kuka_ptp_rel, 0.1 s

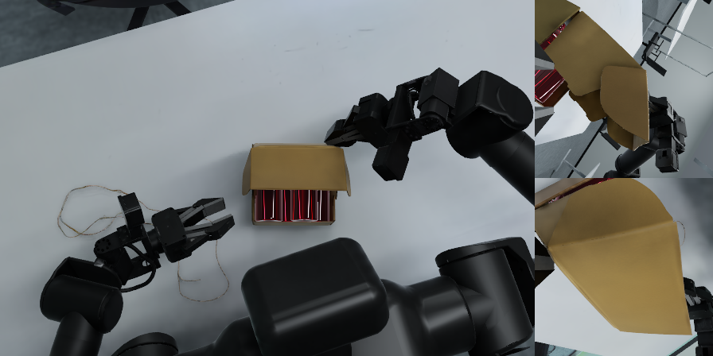R joints 2 -54 6 -127 7 -14 71, 321 -144 230, 10 69 -72, 66 50 57, 0. L joints 27 49 -6 -127 51 21 -47, 249 85 181, 14 -98 -12, -84 -18 52, 36. Camera 101 43 1382, 16 -4 -99, -28 -96 0

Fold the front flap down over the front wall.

R: PTP_REL {A1 0.54, A2 -0.26, A3 0.06, A4 -1.19, A5 0.66, A6 0.82, A7 0.10}
L: PTP_REL {A1 4.11, A2 -1.34, A3 1.24, A4 -1.10, A5 -0.36, A6 -0.98, A7 0.39}
L: GRIP(44.1)
